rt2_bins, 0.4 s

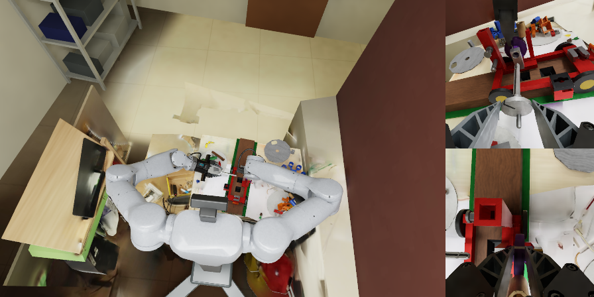R 388 -157 99, 28 -3 -96, -10 -99 0, 11. L 392 1 81, 5 -87 -49, -96 9 -27, 37. Camera -155 -47 1355, 48 3 -88, 10 -99 2

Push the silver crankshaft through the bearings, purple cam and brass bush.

0 128 128 128 128 128 128 255 128 121 127 128 128 128 255
